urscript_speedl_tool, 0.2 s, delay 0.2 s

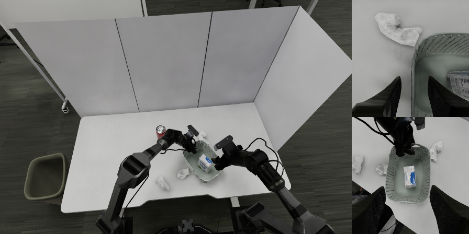R 173 799 344, -37 82 44, 77 1 64, 61. L 73 997 486, 44 89 16, 57 -13 -81, 36. Camera 1074, -2 82 57, 100 2 0

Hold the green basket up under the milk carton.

speedl(in_tool([0.000, 0.000, 0.000, 0.00, 0.00, 0.00]), a=5) # right
rq_move(98) # right
speedl(in_tool([0.022, 0.003, -0.085, 0.00, 0.00, 0.00]), a=5) # left
rq_move(164) # left
